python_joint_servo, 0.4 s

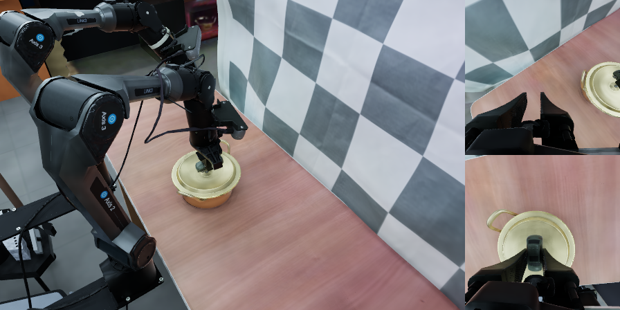R joints 26 84 -55 -1 60 39, 243 -29 108, 12 4 -99, -16 -99 -6, 26. L joints 17 78 -60 -25 52 63, 330 185 185, 50 -21 -84, -53 -84 -11, 26. Camera -15 -541 645, 40 63 -67, 85 -53 0
right.servo_j([0.451, 1.466, -0.959, -0.020, 1.039, 0.679])
right.gripper.move(0.026)
left.servo_j([0.293, 1.361, -1.044, -0.433, 0.915, 1.103])
left.gripper.move(0.026)

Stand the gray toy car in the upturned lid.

right.servo_j([0.470, 1.481, -0.938, -0.004, 1.017, 0.696])
right.gripper.move(0.000)
left.gripper.move(0.027)
